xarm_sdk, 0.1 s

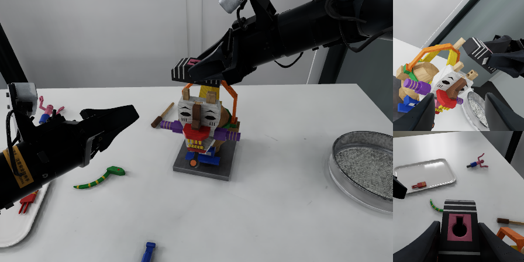R 394 -29 272, 26 84 -48, 96 -30 -1, 32. L 310 90 229, 73 -68 -7, -46 -56 70, 48. Camera -2 -21 470, 76 1 -65, 0 -100 -1
right.set_servo_cartesian([394.0, -28.9, 272.3, -179.3, -61.4, 72.2])
right.set_gripper_position(272)
left.set_servo_cartesian([310.3, 90.5, 229.4, 95.4, -45.7, 43.1])
left.set_gripper_position(408)

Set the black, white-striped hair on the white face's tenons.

right.set_servo_cartesian([394.1, -29.1, 266.9, -182.7, -60.8, 76.5])
right.set_gripper_position(0)
left.set_servo_cartesian([310.4, 90.7, 229.4, 95.6, -45.6, 43.1])
left.set_gripper_position(411)
